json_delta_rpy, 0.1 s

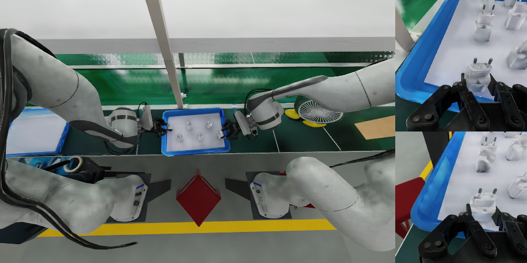R 309 -153 33, -20 76 -61, 97 25 -1, 39. L 365 191 33, 21 -76 -62, -96 -27 0, 39. Camera 70 9 723, 36 -1 -93, -2 -100 0

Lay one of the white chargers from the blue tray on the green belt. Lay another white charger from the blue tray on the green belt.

{"right": {"position": {"x": 0.8, "y": 0.1, "z": 7.1}, "rotation": {"roll": 0.0, "pitch": -1.3, "yaw": 1.0}, "grip": 0.00}, "left": {"position": {"x": 0.5, "y": 0.6, "z": 5.7}, "rotation": {"roll": 0.7, "pitch": 0.1, "yaw": 0.0}, "grip": 0.00}}
